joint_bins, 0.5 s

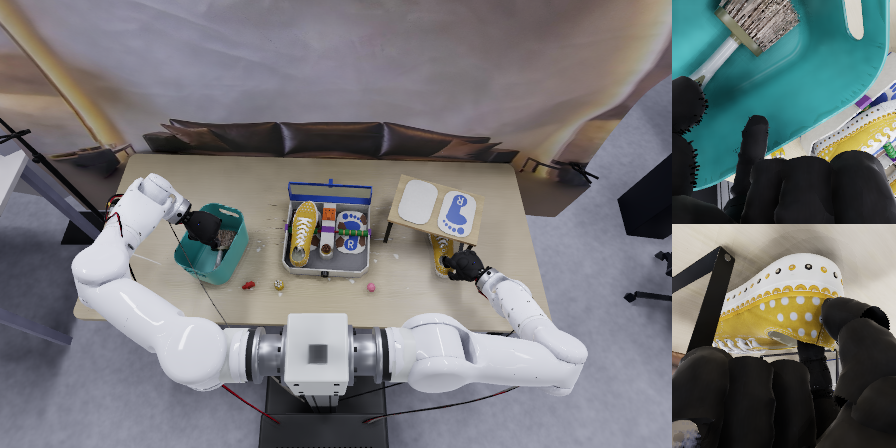R joints -103 -15 59 -76 -45 -25 -41, 353 -420 59, 3 48 -88, -100 -4 -5, 5, tips -33 -142 189, -15 -147 186, -42 -128 96, -29 -131 86, -8 -124 83. L joints 0 -31 25 -63 122 -31 85, 432 368 169, 2 26 -97, -8 -96 -26, 38, tips -22 128 202, -13 171 188, -28 134 93, -16 135 89, 2 128 78. Camera -147 -24 1279, 49 -2 -87, -2 -100 1

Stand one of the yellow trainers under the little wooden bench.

135 120 127 135 122 125 129 0 128 128 128 128 128 128 128 128 128 128 128 128 128 128 128 128 128 128 128 128 128 128 105 128 128 128 128 128 128 128 128 128 128 128 128 128 128 128
